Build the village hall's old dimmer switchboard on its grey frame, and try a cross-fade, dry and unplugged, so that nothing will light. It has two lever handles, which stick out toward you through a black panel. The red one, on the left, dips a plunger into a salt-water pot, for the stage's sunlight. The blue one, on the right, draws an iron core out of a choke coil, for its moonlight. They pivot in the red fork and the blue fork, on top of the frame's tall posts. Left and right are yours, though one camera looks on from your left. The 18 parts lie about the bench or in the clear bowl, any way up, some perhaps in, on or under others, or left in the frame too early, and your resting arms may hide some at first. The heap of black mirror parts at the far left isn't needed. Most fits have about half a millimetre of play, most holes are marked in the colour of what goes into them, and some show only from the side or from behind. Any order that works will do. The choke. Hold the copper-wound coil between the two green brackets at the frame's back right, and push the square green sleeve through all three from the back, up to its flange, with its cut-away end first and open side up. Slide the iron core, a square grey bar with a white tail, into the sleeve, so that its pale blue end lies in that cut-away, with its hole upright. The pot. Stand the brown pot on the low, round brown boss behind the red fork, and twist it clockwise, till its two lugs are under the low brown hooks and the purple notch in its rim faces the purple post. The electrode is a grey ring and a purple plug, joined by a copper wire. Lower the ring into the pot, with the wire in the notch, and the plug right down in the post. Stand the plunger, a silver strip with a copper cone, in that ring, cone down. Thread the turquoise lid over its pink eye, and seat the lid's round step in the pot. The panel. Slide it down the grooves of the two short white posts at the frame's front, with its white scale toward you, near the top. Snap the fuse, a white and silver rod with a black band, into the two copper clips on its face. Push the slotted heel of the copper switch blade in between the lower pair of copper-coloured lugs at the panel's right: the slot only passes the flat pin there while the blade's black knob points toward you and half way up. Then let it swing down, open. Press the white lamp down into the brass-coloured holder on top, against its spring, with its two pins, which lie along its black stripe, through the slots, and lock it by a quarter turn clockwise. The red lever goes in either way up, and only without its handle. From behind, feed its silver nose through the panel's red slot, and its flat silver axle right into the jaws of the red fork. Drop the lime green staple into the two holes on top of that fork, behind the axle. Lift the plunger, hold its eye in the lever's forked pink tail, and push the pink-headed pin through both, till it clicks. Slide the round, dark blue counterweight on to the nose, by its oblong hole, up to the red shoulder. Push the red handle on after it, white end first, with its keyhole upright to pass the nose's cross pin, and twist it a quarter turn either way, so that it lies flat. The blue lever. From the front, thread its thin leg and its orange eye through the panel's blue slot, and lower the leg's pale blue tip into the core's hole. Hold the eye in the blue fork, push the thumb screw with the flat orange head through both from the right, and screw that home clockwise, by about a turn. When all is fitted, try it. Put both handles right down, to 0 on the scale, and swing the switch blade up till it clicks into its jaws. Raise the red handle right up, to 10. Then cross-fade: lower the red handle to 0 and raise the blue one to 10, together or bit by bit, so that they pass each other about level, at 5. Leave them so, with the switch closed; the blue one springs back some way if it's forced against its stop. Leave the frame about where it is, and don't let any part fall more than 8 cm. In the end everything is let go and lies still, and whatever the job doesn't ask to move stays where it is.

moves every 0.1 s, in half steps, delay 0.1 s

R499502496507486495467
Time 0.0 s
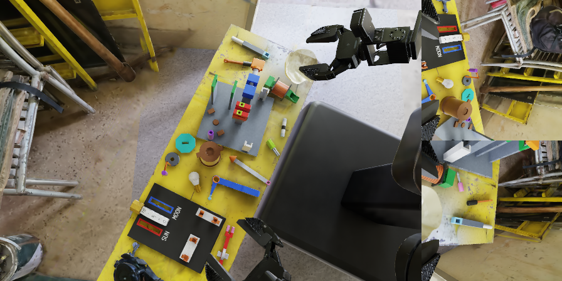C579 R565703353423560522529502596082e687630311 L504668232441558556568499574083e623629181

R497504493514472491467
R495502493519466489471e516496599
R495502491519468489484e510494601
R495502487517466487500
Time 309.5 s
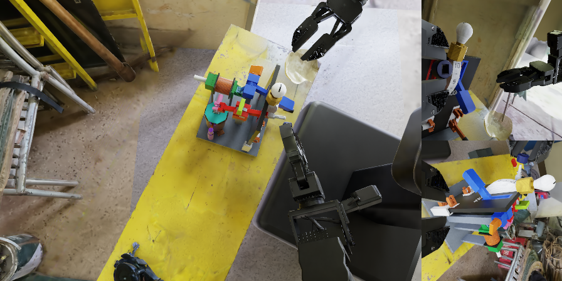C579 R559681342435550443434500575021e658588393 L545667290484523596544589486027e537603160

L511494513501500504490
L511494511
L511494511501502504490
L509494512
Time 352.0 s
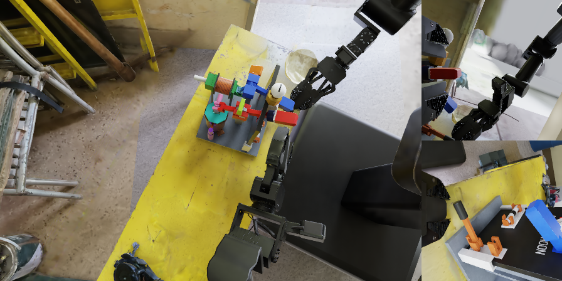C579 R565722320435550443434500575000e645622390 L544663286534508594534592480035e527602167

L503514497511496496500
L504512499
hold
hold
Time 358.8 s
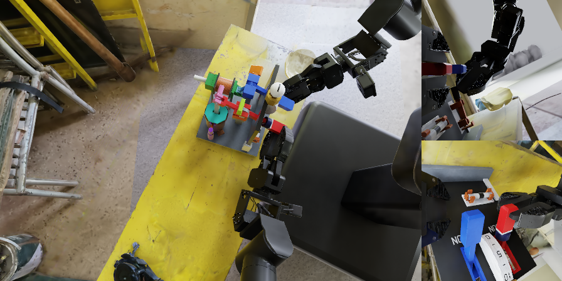C579 R550701319416535458450420533000e646619391 L548691295533500594459590514018e523623183

R484496508
R483496506503500501500
R489498504
R491496505
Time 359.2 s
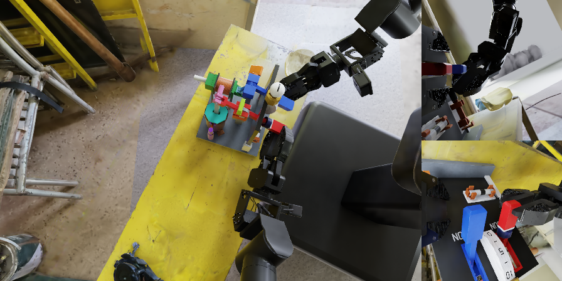C579 R548701319416535458450419532000e646619391 L548691295533500594459590514018e523623183

R491496505
R493496505
R493496505
R493496505
R493496505
R493496505
R493496505
R493496505
R493496505
R493496505
R493496505
R493496505
R518490508
R543484512501500504500
R545486507504490511534
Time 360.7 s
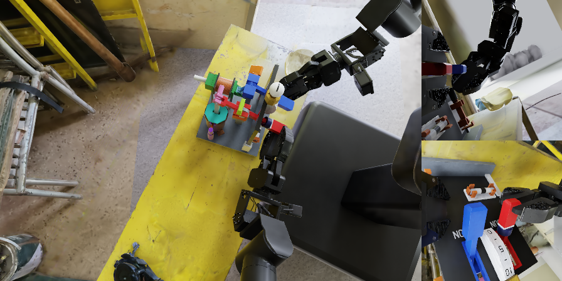C579 R550698322415533459453417531000e646617391 L548691295533500594459590514018e523623183

R538492494506478517534
R519496499510476522528 L502488499495500487490
R508500505513476523512 L506474498491500476490
R506500500512476526500 L507466495489500472490
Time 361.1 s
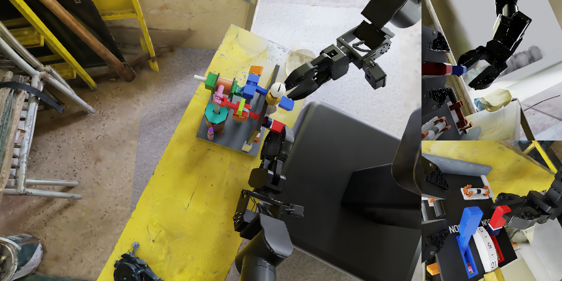C579 R554696321418524448461410520031e648615392 L548690295533500594465593512018e523622182

R504500500512476526500 L505466496491498471490
R504500500511476524500 L503466497491498469490
R503498501511476524500 L501466497489500470490
R503498501512476526500 L499466498489500472490
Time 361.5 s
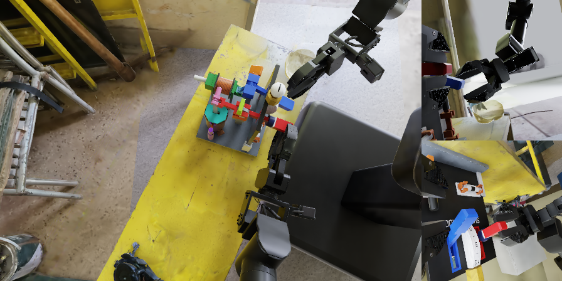C579 R554695320424514436476403507033e644617392 L550683295533500595485599505018e522617179

R503498501512476526500 L497464499489498472490
R503498501512476526500 L496464500489498472490
R503498501512476526500 L494464500491500471490
R503498501511476524500 L491466499491500471490
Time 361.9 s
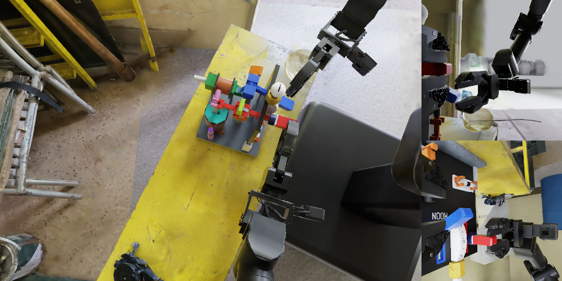C579 R555693320435505424496400497033e640620392 L550676295533500595506600498018e522613177

R503498501511476524500 L489466500489498472490
R502498499511478524500 L488468502489498472490
R502498499510480520500 L487472500493500475490
R503500501507486514500 L489480500496500482490
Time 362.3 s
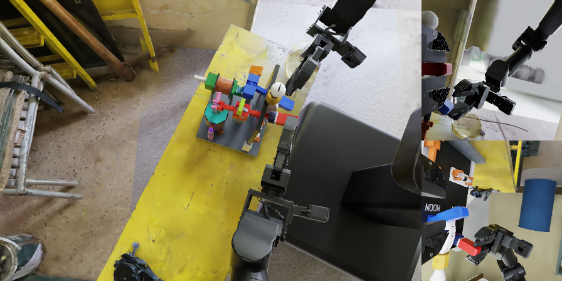C579 R555692319449500414516402490033e635622392 L549669295533500594528596491018e522610175

R501500502507488512500e496510495 L489486500495498487490
R504500499506490511500 L491488499495498487490
R502500499504492509500 L491488499496498489490
R506502498503492507500 L491490499496500491490
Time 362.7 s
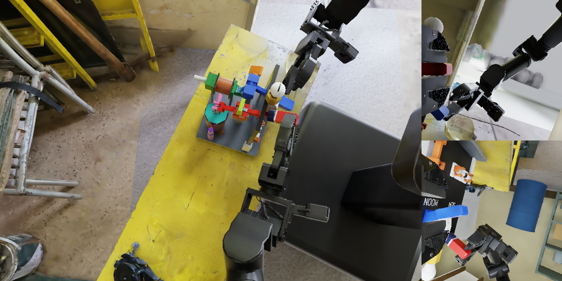C579 R555691320455500411525404488033e634623391 L548667296533500595535593488018e522608175

R504502499505492507500 L491490499496500491490
R503502501504494505500 L493494498497498493490
R502500499506486515500 L493498498
R504498499510478522500 L495500498
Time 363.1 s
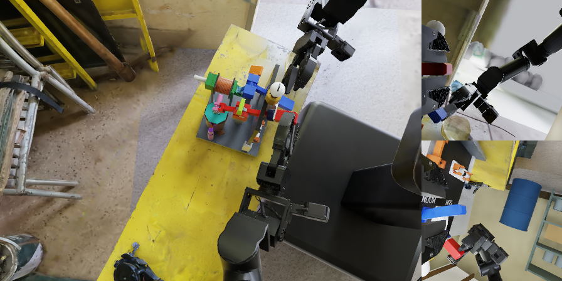C579 R556691320461499408531406487033e632623391 L548665296533500594540591486018e522608175

R500498500507486514500 L495500498
L495500498
R504506499 L495500498
R506506498 L495500498
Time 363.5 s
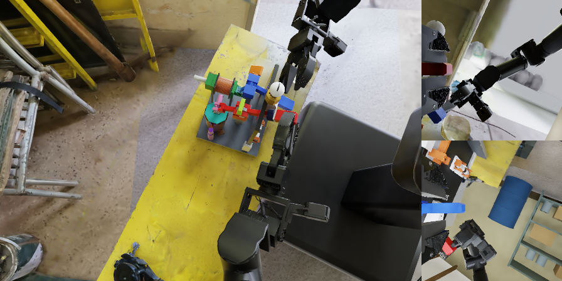C579 R555690320468500405540410487033e629624391 L548665296533500595540591486018e522608175

R506504498 L495500498
R504504500 L495500498
R504502500 L495500498
L495500498
L495500498
L495500498
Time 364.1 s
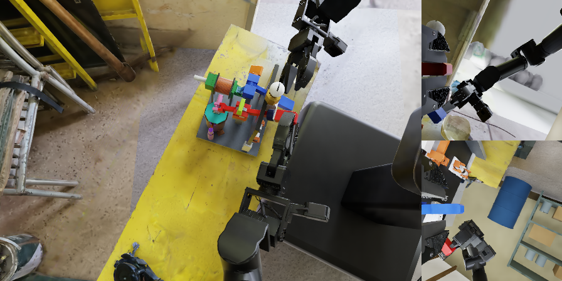C579 R556690320468500405540409486033e629624391 L548665296533500595540591486018e522608175

L495500498
L495500498
L495500498
R494500479 L495500498
R488502457 L495500498
R483498444 L495502498
R482496447 L495502498
R488496468498502501466 L495500498
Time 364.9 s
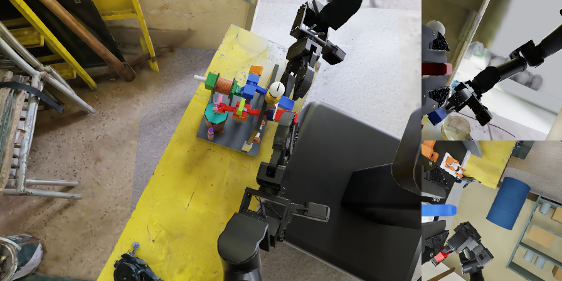C579 R554691312469501405540409486033e628626390 L548665296533500595540591486018e522608175

R495496487497502499466 L495500498
R497498499497502499475 L495502498
R496498501500500500483 L495502498
R496498501500500500483 L495500498
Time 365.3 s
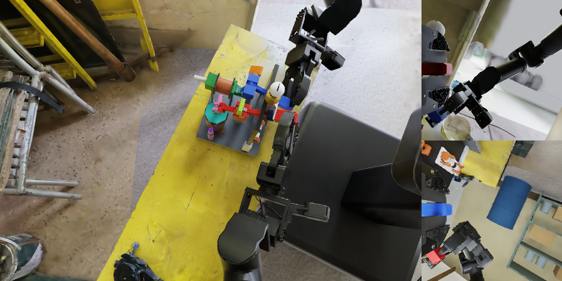C579 R553691309468501405540409486018e628627390 L548665296533500595540591486018e522608175

R496498501500500500483 L495500498
R500490500496500491490 L499510496502500506490
R504480499494500483490 L502518495506500515490
R506476498493500481490 L504526494506498521490
R504476499492502479490 L505528496506498521490
R504476499494500479490 L502528495505498519490
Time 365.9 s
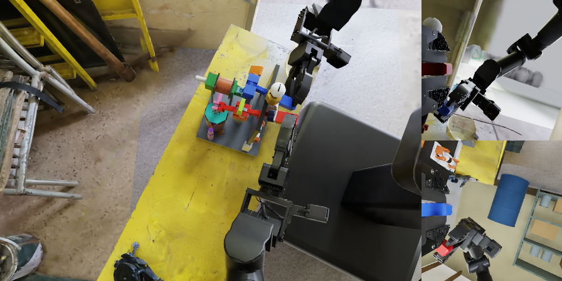C579 R554687309468500405529405491018e628625391 L549668295533500594529595490018e522609175

R503476501495500481490 L502528495505498519490
R503476501495500481490 L500530496505498519490
R502474499492500479490 L500530496505498519490
R501474502492500479490 L499530496505500519490
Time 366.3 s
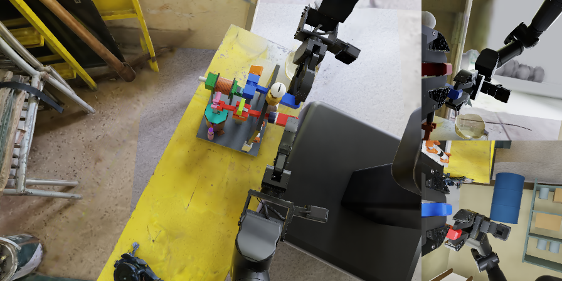C579 R555683308468500405514401495018e629622392 L550672295533499594516599495018e522611176

R499476503495500481490 L499530496506500521490
R499476503495500481490 L497530497506498521490
R496476501495500481490 L496530500505498519490
R497476503495500481490 L495530498505498519490
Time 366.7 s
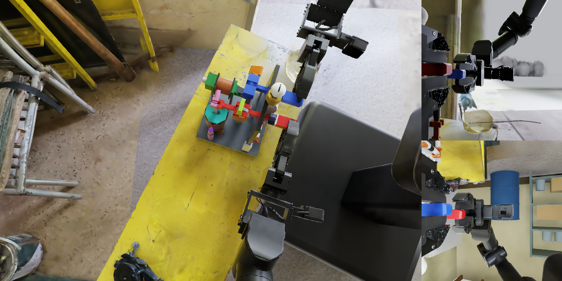C579 R556677308468500405497400501018e628619394 L550677295533499594500600501018e522613177

R495476504495500481490 L493530498506498521490
R495476504493500481490 L493528498506498521490
R493476505493500481490 L491528499506498521490
R493476503494500479490 L491526499508498521490
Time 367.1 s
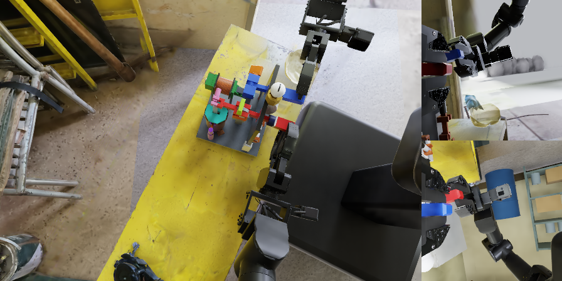C579 R555673308468500405482402506018e628618394 L550682295533500594484599506018e522616179

R493476503494500479490 L490526502508498521490
R491478505493500481490e500500500 L488526502506498521490
R491478505493500481490e500502500 L488526502505498519490
R493486505496502489490 L489516500504498511490
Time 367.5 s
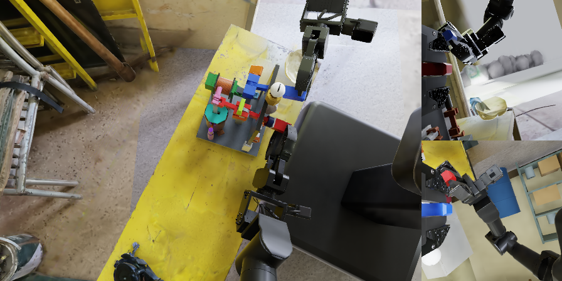C579 R554668309469500405469405510018e627617395 L549687295533500594472596510018e522619181

R493488505498500490490 L490512502504498511490
R491486505498500488490 L490514502503498514490
R491488505496500489490 L490514502503498514490
R494492502498502494490 L492508501503500507490
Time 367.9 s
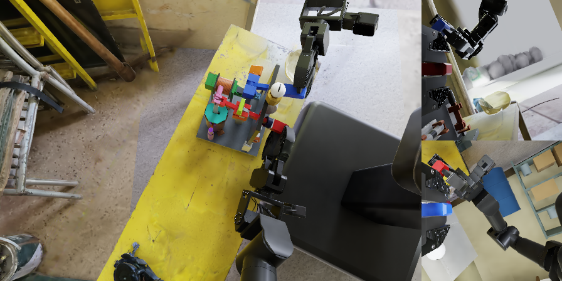C579 R553666309469500405461409513018e627617395 L548689295533500594464592512018e522621182

R496498501 L492508501502500506490
L492508501503498507490
R497500503 L490510502504498509490
R497500503 L490510502504498509490
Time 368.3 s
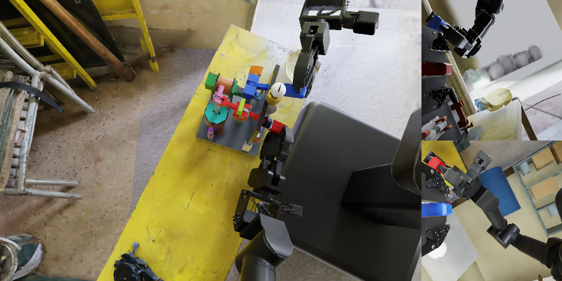C579 R553665309468500405460410513018e626617395 L548691295533500594459590515018e523623183

R497500503 L492508501501498508490
L492506501
L492506501
L492506501
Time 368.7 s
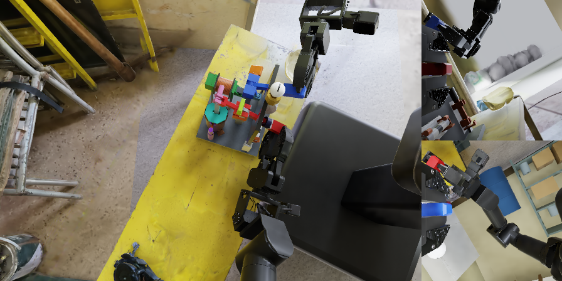C579 R553665309468500405460410513018e626617395 L547691296533499594456588516018e523624184

L492506501
L492506501
L492506501
L492506501
L492506501
L492506501
L492506501
L492506501
L492506501
L492506501
R498500501500500500519 L492506501498498501520
R498500501500500500519 L492506501498498501520
R500500500500500500516 L494506500498500501517
R508496493497498499507 L512508493497504499508
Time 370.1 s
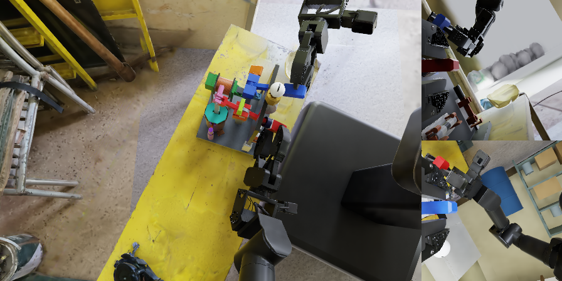C579 R552666310467501406460409513031e626616395 L545691296531499595454588515031e523623184

R508496493 L515506494
R506496493 L509504496
R502498495 L506502498
R503500497 L504500499
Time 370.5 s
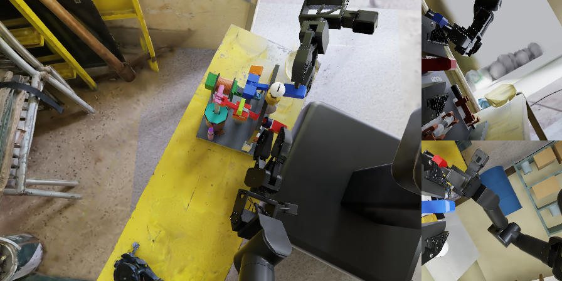C579 R552665310467500405460409514035e627616395 L546692296532500595455588515036e523623184

R511500524 L496500478
R518500549 L487500460
R510508545 L485504465
R506504538 L486502467
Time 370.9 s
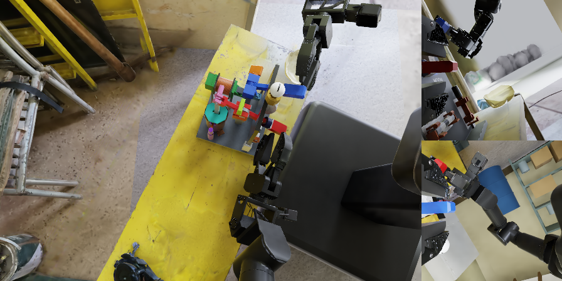C579 R555665314468499405459410514035e628615395 L545692292533500594455588516036e523622182

R509502535 L487500464
R507504540 L484502463
R506502532 L487502471
R503502518 L489502476
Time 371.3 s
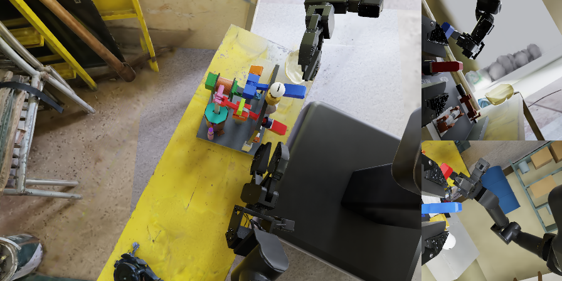C579 R557665321468499405459410515035e628614396 L543692285533500594455588516036e524620179

R499502509 L490502480
R497502503 L491502482
R497502503 L493500486
R499502503 L493502488
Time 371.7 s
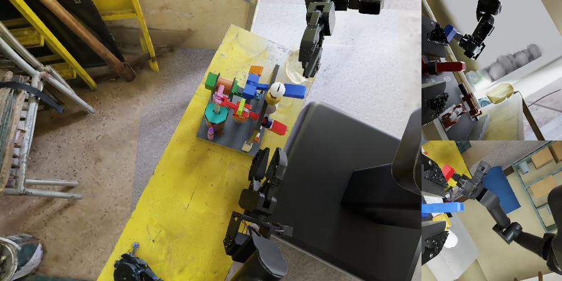C579 R557665322468500405459410514035e629614396 L542692282533500595455588516036e525619177

R499502503 L493500488
L493500488
L493500488
L495502493
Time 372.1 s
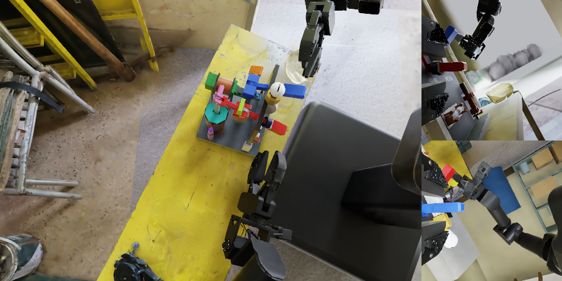C579 R557665322468500405459410514035e629614396 L541692280533500595455588516036e525618177

L496502495
hold
hold
hold
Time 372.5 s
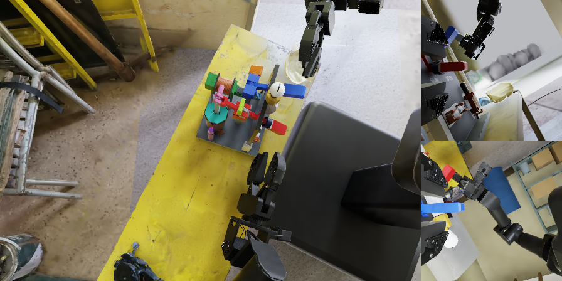C579 R557665322468500405459410514035e629614396 L541692279533500595455588516036e525618176

hold
hold
hold
hold
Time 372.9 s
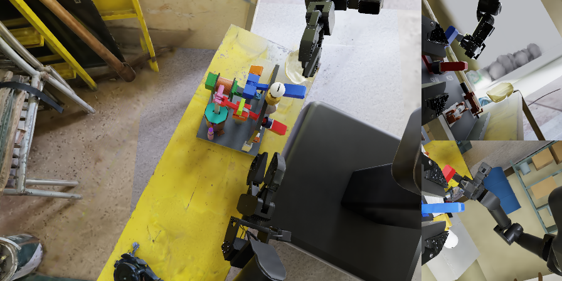C579 R557665322468500405459410514035e629614396 L540692279533500595455588515036e525618176

hold
hold
hold
hold
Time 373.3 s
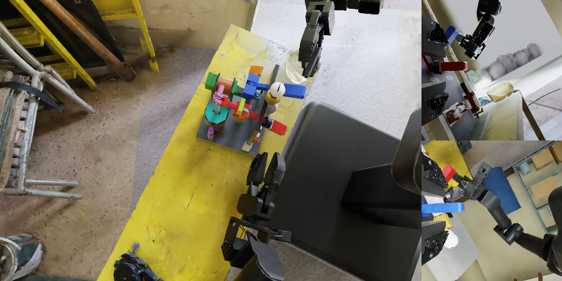C579 R557665322468500405459410514035e629614396 L540692279533500595455588515036e525618176

hold
hold
hold
hold
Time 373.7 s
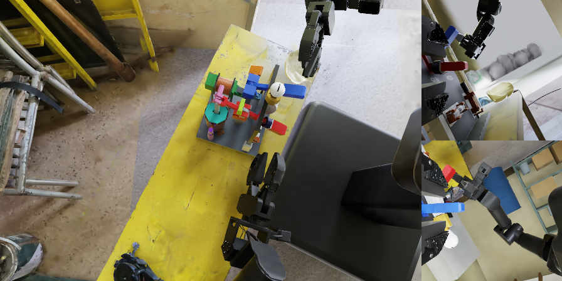C579 R557665322468500405459410514035e629614396 L540692279533500595455588515036e525618176

done
